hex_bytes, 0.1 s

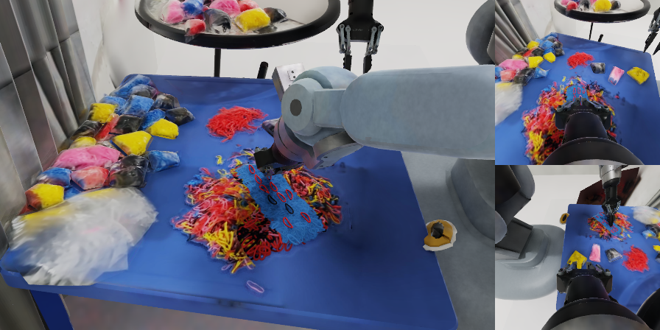R 230 474 844, -4 82 -57, -100 0 6, 29. L 42 533 616, -18 82 54, 95 0 31, 7. Camera 558, 1 64 77, 100 -1 0

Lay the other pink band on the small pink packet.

800800800800800800B598888C182B7A6804881FF4
